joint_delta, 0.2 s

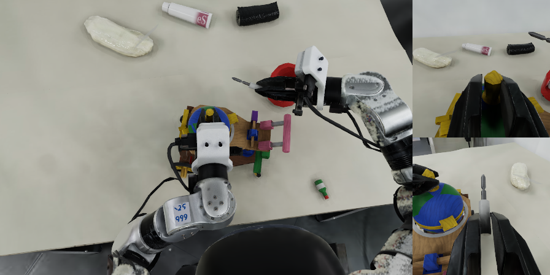R joints -68 -61 40 17 63 20 55, 369 -89 208, 36 89 -28, 93 -37 -1, 10. L joints -51 18 -34 -36 -58 49 80, 333 13 202, 99 -7 -10, -7 -100 -3, 15. Camera 94 49 686, 37 -5 -93, -13 -99 0

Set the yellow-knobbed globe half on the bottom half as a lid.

R500500500500500500500490 L503502498494508502499485
